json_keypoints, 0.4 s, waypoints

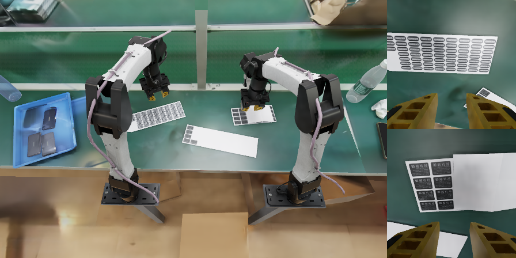R 339 -166 80, -4 -1 -100, 4 -100 1, 30. L 358 211 139, 0 -1 -100, 37 -93 1, 29. Camera -187 46 847, 49 3 -87, 2 -100 -2
{"right": {"points": [343.6, -164.6, 199.8, 338.4, -141.2, 79.6, 340.4, -190.8, 80.2]}, "left": {"points": [357.7, 211.6, 258.7, 366.9, 187.9, 138.9, 348.7, 233.6, 138.6]}}

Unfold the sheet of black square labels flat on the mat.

{"right": {"points": [353.4, -171.5, 194.3, 348.2, -146.7, 74.3, 353.0, -197.0, 74.4]}, "left": {"points": [349.6, 226.6, 275.5, 361.4, 202.1, 156.0, 343.8, 249.1, 155.2]}}
